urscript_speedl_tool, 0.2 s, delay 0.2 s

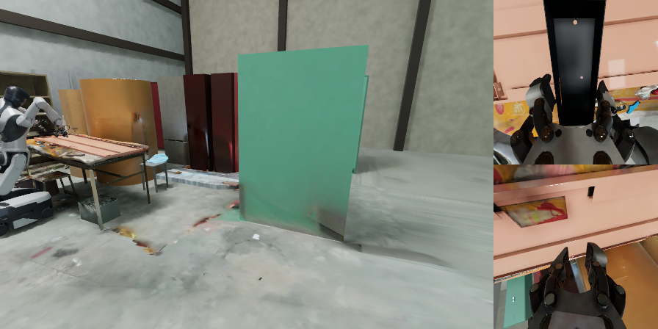R -2422 504 3123, -7 88 47, -84 -31 45, 32. L -2943 482 3421, 31 84 45, 81 2 -59, 77. Camera 657, 0 28 96, 100 0 0

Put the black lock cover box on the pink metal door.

speedl(in_tool([-0.005, -0.144, -0.022, 0.29, 0.09, 0.61]), a=5) # right
rq_move(188) # right
speedl(in_tool([0.015, -0.038, 0.032, 0.27, -0.07, -0.53]), a=5) # left
rq_move(177) # left
